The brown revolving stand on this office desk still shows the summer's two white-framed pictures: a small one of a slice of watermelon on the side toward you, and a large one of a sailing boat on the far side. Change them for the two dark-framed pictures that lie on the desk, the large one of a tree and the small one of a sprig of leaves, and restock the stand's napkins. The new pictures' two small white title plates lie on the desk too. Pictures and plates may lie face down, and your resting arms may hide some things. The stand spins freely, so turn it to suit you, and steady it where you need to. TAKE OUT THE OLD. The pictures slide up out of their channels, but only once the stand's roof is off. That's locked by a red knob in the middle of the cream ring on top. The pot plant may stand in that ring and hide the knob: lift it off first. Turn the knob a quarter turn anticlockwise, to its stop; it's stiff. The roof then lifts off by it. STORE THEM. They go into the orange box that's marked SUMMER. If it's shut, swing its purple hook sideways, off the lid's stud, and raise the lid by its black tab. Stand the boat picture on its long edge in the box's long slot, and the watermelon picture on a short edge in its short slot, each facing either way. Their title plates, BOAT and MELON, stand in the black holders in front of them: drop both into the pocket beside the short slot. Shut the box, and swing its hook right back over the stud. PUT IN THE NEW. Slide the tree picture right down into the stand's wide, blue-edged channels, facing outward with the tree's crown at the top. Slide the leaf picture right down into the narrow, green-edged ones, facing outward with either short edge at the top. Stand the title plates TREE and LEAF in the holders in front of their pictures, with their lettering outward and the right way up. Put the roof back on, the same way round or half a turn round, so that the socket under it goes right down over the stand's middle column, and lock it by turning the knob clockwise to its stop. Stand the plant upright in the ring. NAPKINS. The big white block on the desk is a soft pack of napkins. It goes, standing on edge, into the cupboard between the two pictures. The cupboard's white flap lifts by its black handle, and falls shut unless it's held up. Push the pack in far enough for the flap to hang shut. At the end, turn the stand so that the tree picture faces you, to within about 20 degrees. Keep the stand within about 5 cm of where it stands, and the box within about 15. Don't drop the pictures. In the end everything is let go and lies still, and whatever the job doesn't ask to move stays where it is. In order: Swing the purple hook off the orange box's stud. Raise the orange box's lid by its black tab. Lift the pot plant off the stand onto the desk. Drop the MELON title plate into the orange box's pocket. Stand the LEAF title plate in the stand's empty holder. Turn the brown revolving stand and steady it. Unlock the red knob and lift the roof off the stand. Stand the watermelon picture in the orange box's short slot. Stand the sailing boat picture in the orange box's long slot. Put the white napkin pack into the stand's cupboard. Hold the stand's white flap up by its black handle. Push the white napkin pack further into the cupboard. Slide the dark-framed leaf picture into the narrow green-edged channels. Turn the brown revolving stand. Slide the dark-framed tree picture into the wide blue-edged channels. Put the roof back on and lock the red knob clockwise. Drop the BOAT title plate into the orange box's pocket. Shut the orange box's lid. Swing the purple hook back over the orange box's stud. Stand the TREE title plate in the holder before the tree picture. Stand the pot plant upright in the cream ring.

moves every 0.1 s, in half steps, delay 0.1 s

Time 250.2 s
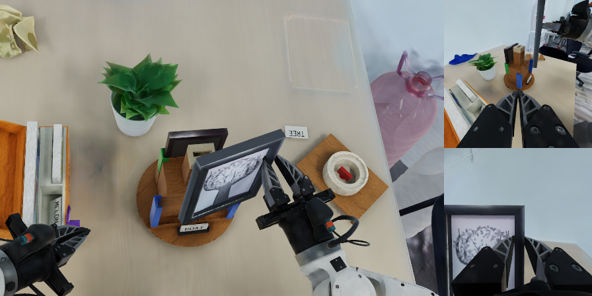C561 R559721361456491589589506545018e658708275 L484740330566550556565500424000e428671224

R470532505507526504490e435604527
R465526496507528510490e423608520
R469518489504526510490e425594511
R476510488502516507490e446562504
